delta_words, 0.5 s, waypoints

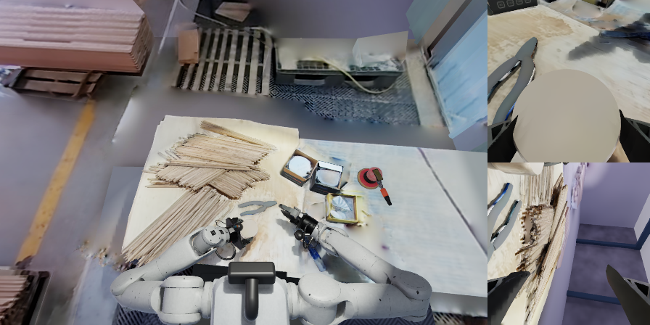R 165 1132 290, -80 16 58, -16 -99 4, 82. L 16 1216 214, 66 70 28, 45 -7 -89, 78. Camera 1297, -1 91 42, 100 1 0

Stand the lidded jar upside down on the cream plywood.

R right 0 tipaway 0 L right 2 down 20 near 1 tipaway 3 cw 2 tipleft 2 close 41
